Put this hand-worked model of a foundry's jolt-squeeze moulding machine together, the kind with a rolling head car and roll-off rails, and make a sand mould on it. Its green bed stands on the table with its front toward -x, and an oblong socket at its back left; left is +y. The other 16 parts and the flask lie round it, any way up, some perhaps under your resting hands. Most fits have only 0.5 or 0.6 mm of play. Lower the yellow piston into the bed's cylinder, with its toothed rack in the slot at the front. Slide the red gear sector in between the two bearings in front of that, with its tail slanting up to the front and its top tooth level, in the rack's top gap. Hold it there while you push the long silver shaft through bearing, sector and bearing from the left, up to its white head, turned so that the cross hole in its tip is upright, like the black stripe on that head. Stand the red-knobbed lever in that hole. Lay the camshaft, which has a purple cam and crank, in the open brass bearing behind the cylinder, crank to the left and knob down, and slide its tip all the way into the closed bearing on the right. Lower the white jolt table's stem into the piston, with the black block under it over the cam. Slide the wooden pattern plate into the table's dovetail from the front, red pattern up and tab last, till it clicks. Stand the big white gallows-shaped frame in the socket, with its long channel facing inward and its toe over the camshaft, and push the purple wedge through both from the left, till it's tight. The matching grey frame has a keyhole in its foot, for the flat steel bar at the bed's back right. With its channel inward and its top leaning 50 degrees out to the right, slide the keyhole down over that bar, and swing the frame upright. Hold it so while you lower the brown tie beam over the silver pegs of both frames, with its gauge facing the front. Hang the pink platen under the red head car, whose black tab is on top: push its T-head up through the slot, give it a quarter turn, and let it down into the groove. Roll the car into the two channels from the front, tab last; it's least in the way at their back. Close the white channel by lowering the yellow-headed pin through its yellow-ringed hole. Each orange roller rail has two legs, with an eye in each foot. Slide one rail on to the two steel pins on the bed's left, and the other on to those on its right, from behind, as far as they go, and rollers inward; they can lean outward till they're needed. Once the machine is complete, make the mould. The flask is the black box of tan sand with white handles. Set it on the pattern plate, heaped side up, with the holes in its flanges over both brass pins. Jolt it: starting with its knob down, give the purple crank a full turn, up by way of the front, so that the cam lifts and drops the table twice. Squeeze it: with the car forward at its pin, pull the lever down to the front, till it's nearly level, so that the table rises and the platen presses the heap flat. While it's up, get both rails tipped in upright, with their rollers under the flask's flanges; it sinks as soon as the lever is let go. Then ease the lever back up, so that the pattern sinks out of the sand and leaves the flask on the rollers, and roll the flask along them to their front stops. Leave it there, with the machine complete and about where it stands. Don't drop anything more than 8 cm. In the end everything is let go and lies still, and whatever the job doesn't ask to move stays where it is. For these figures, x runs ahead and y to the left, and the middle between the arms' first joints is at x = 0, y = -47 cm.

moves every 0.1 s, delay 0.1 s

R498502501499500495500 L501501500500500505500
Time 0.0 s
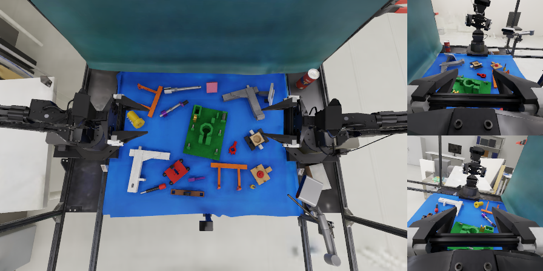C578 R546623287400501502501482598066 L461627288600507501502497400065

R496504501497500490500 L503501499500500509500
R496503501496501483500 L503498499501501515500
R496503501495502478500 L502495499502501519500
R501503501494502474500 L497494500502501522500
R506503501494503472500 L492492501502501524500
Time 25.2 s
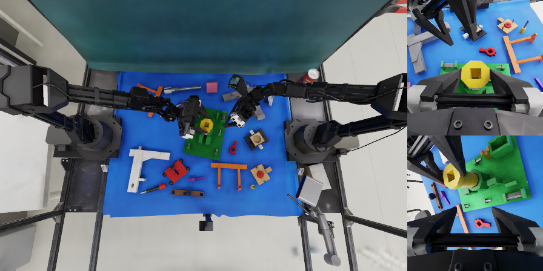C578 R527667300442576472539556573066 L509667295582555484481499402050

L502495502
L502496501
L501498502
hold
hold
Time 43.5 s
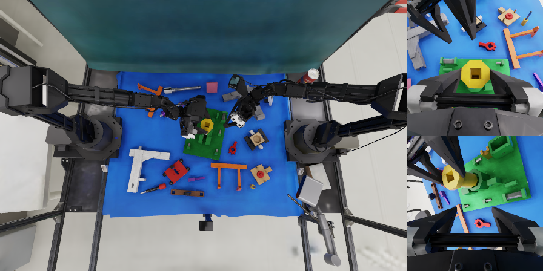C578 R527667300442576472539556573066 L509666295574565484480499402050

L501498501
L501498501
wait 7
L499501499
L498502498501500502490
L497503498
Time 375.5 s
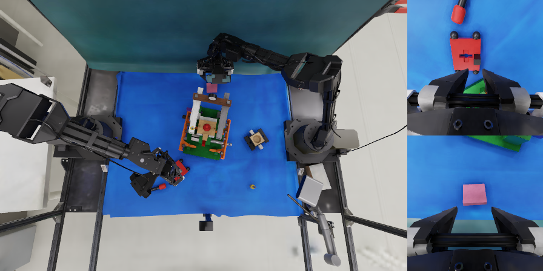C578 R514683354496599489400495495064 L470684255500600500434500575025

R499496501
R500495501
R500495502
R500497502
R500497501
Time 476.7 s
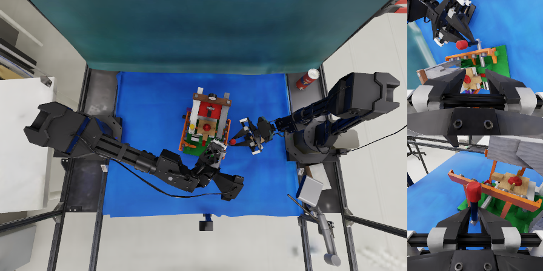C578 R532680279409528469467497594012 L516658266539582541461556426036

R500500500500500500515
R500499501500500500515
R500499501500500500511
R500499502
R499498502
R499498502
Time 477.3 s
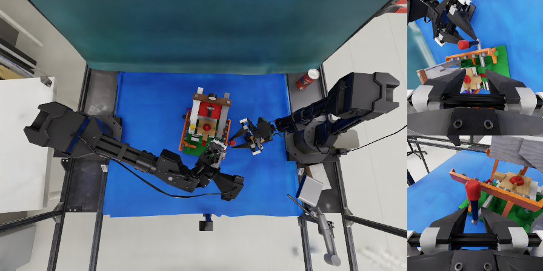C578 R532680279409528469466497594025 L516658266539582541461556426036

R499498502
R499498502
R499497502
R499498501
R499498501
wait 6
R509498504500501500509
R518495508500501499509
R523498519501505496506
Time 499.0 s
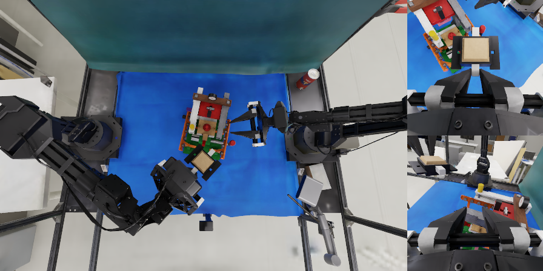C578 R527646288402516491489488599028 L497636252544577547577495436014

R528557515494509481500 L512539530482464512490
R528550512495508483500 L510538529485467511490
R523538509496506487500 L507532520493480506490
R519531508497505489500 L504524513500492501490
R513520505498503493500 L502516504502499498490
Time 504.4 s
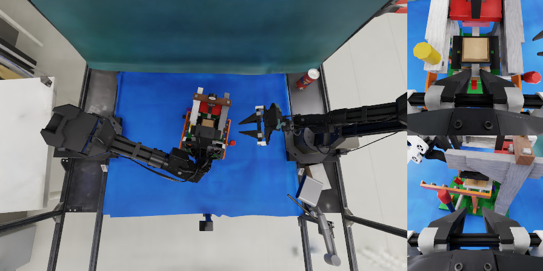C578 R539669294409542501500499600028 L506668286513571569598499483014

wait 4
L499501501
L499502502
L499503501
L499504501
L499506501
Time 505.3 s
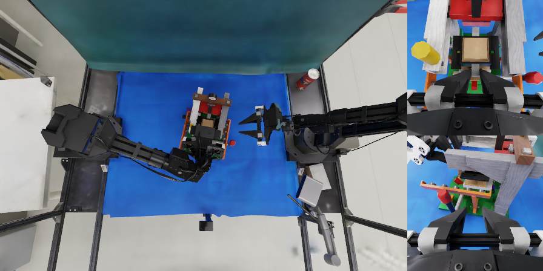C578 R539669294409542501500499600028 L506669286513571569598498483014

L499506501
L500504501
L499503501
hold
hold
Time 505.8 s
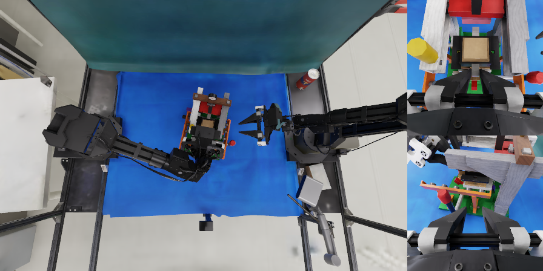C578 R539669294409542501500499600028 L506670286513571569598499483014

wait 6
L500500501
L500502500
L500502501
L500503500
L501503499
L500504500
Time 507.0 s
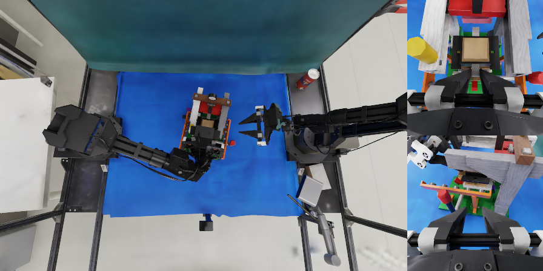C578 R539669294409542501500499600028 L506671287513571569598498483014

L500503499
L500503500
L500504500
L499505500
L500504500
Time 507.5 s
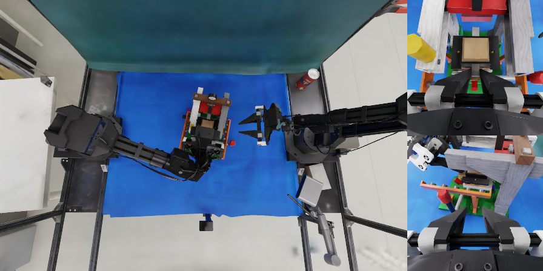C578 R539669294409542501500499600028 L506672287513571569598498483014

L500503500
L500502500
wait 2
L501500500500500500514
L501500499500500500509
L500501500500500500505
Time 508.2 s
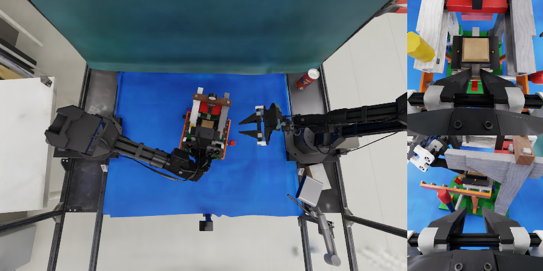C578 R539669294409542501500499600028 L506673287513571569598499483023

hold
hold
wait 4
L499492492
L498484485
L499471475498504496500
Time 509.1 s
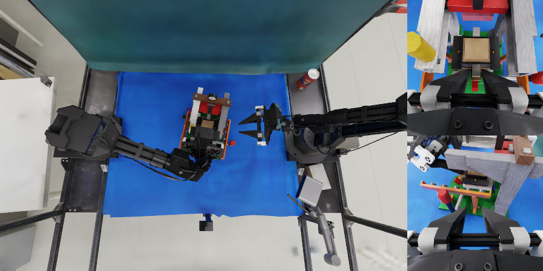C578 R539669294409542501500499600028 L505672287512571570599499484021

L502459465495508492500
L505445464491515484500
L507439468487521478500
L503439473486525475500
L499440477487527474500
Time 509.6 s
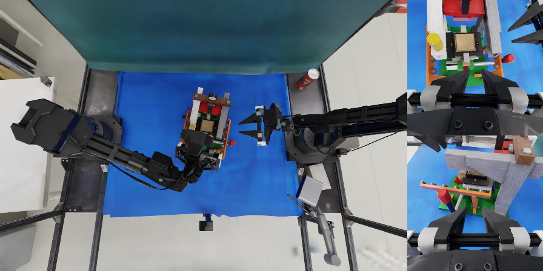C578 R539669294409542501500499600028 L507653274542573554590474465021

L494443488491528476500
L491445498496529477500
L487451519505529479500
L484455540512528480500
L479467555521525484500
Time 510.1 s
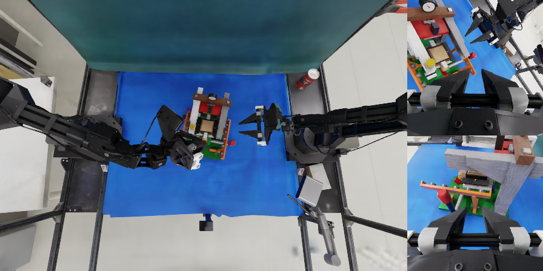C578 R539669294409542501500499600028 L503632275578556527558449437021

L476478560528521487500
L473498553531519493500
L473512546532519498500
L473535537531520503500
L474550530528520507500
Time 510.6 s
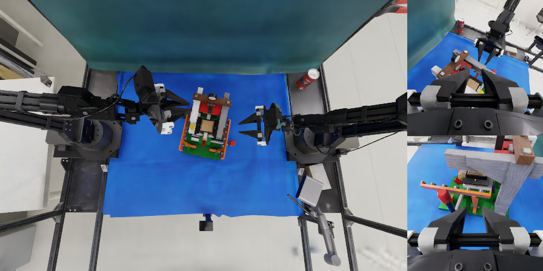C578 R539669294409542501500499600028 L490629303592534518524485404021

L476563520522519510500
L477569514517518511500
L478574507510518511500
L476575503505516511500
L472571500502515508500
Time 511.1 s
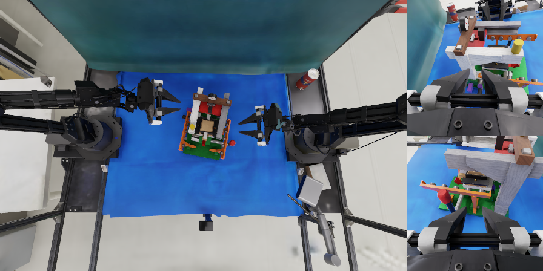C578 R539669294409542501500499600028 L480655310590544505498516401021

L469568496500515505500
L481559500497509502500
L495549505496503500500
L504538506496499499500
L505532506496498499500
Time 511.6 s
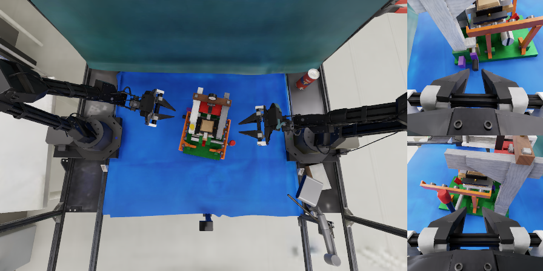C578 R539669294409542501500499600028 L472681311586550492479519404021

L505522508497498499500
L505515507
L504507505
L504503503
L503501502
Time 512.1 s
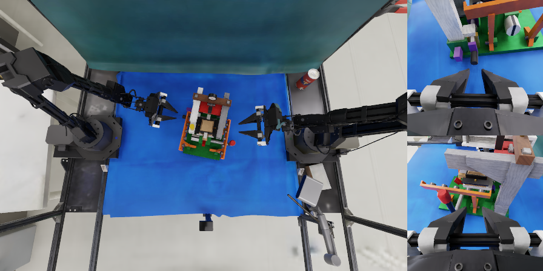C578 R539669294409542501500499600028 L473690313586550490479517404021

L503500503
L502500501
L502500501
L502500502
hold
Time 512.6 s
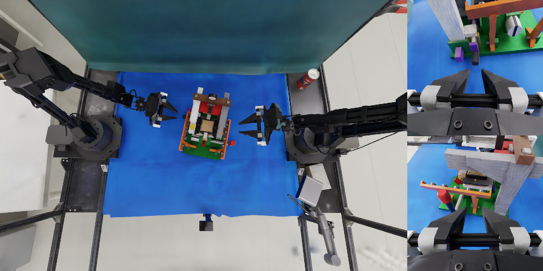C578 R539669294409542501500499600028 L474690313586550491480517403021

hold
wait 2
L506503499500500500509
L511506500500499500509
L511506499500500500505
L510506496
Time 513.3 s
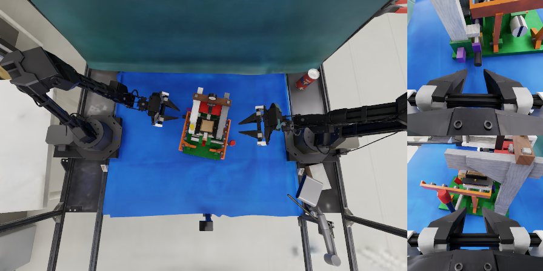C578 R539669294409542501500499600028 L476691314587549492482516403029

L509505497
L508504497
L507502497
L506503497
L507502498501500500500
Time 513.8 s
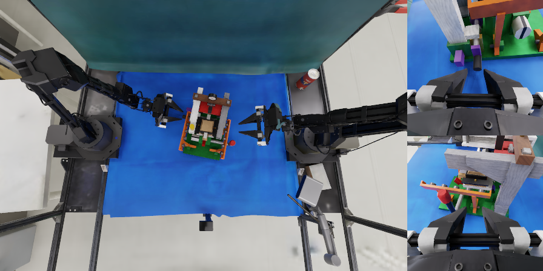C578 R539669294409542501500499600028 L480693314587549492482516403030

L506502497
L504502496
L502501498
L501501497
L500501497
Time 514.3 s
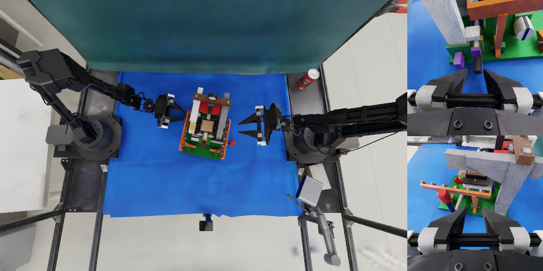C578 R539669294409542501500499600028 L481694314587549493482517403030

L501500497
L500500497
hold
hold
hold
L500500500500500500470
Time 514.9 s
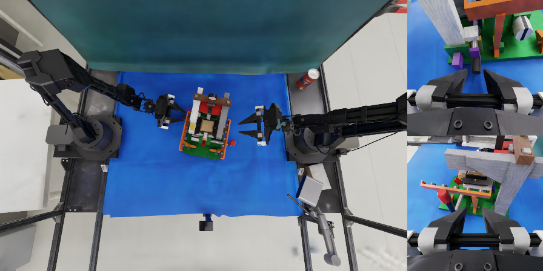C578 R539669294409542501500499600028 L481694313587550492482517403030

L500500499500500500470
L500500500500500500484
L500500500500500500485
L500500500500500500485
L500500501500500500485
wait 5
L500499497
L499499494
L498499492
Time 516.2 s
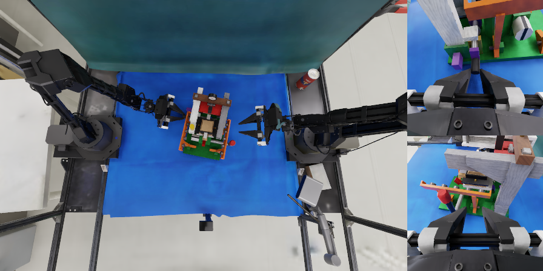C578 R539669294409542501500499600028 L481694313586550492482517403016

L498497490
L498495488
L498493488
L498491489
L498490490
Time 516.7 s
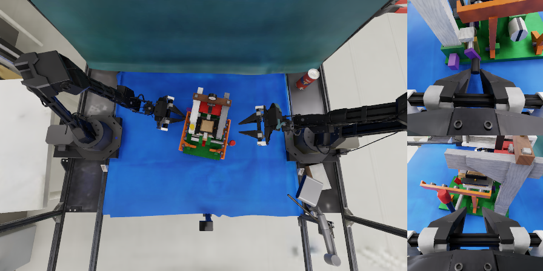C578 R539669294409542501500499600028 L481693310586550493482517403015

L498489492
L500487495
L500487497
L500486498
L500486500
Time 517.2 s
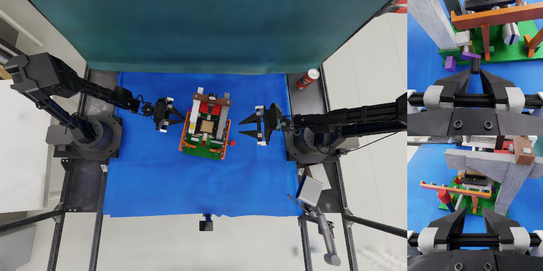C578 R539669294409542501500499600028 L480690308585551492481517403015

L500486501
L501486504
L501486505
L502488507
L502489510
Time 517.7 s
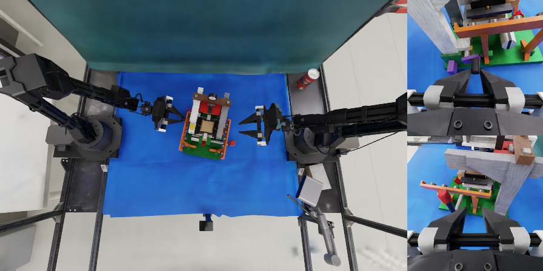C578 R539669294409542501500499600028 L480687308585551491480516403015

L503490512
L504490513
L503491515
L504491517501498498490
L505492519501497498490
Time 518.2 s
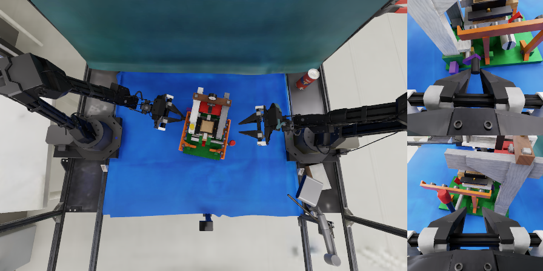C578 R539669294409542501500499600028 L480686309585552489478515404015

L505493522501496498490
L505494524501495497490
L505496526501494497490
L506498527500494497490
L506500529501493498490
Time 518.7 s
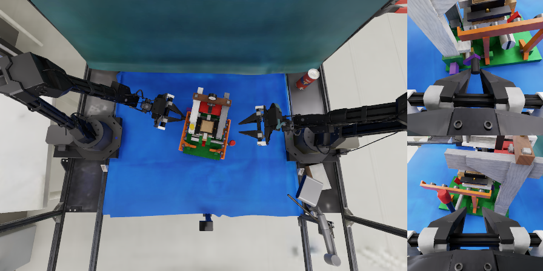C578 R539669294409542501500499600028 L480686309585551485474516405015

L506502531501493498490
L505504530500492498490
L504506529500491499490
L503507530500491500490
L502509530500490500490
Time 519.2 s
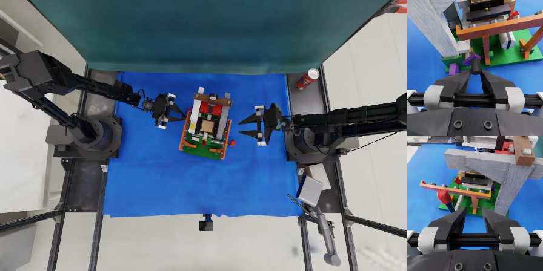C578 R539669294409542501500499600028 L482687310585549484472517405015

L501510530500490500490
L500510528499490500490
L499511527499489501490
L499511526499489501490
L497512524499489502490
